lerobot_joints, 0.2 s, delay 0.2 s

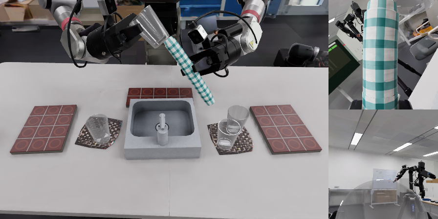R joints -9 -34 31 -103 12 -53 -53, 263 -27 370, 32 80 50, 93 -37 0, 66. L joints 5 31 -21 -107 -20 -30 93, 309 96 265, 71 -70 8, -52 -60 -61, 32. Camera 811 32 600, -72 -1 -69, -2 100 0
{"right_j1.pos": -9.1, "right_j2.pos": -34.3, "right_j3.pos": 31.0, "right_j4.pos": -103.1, "right_j5.pos": 12.0, "right_j6.pos": -53.4, "right_j7.pos": -52.6, "right_grip.pos": 75, "left_j1.pos": 5.0, "left_j2.pos": 31.1, "left_j3.pos": -20.9, "left_j4.pos": -106.9, "left_j5.pos": -19.9, "left_j6.pos": -29.9, "left_j7.pos": 92.8, "left_grip.pos": 36}

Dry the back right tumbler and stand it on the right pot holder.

{"right_j1.pos": -10.4, "right_j2.pos": -33.9, "right_j3.pos": 31.5, "right_j4.pos": -106.4, "right_j5.pos": 12.4, "right_j6.pos": -48.6, "right_j7.pos": -51.7, "right_grip.pos": 29, "left_j1.pos": 5.5, "left_j2.pos": 31.9, "left_j3.pos": -22.2, "left_j4.pos": -110.6, "left_j5.pos": -26.7, "left_j6.pos": -23.2, "left_j7.pos": 98.9, "left_grip.pos": 0}
